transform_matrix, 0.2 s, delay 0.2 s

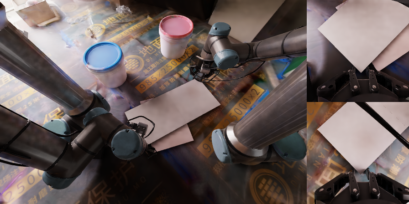R 405 -219 14, -7 2 -100, 27 96 0, 41. L -8 107 14, 6 -1 -100, -28 -96 -1, 40. Camera -64 32 651, 43 3 -90, 2 -100 -2
right matrix: -0.960 0.271 -0.066 0.405 0.270 0.963 0.016 -0.219 0.068 -0.002 -0.998 0.014; gripper: 0.041
left matrix: 0.959 -0.277 0.063 -0.008 -0.277 -0.961 -0.013 0.107 0.064 -0.005 -0.998 0.014; gripper: 0.040

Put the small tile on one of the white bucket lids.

right matrix: -0.962 0.271 -0.021 0.404 0.271 0.963 0.006 -0.219 0.022 0.001 -1.000 0.010; gripper: 0.040
left matrix: 0.961 -0.277 0.018 -0.008 -0.277 -0.961 -0.005 0.106 0.018 0.000 -1.000 0.010
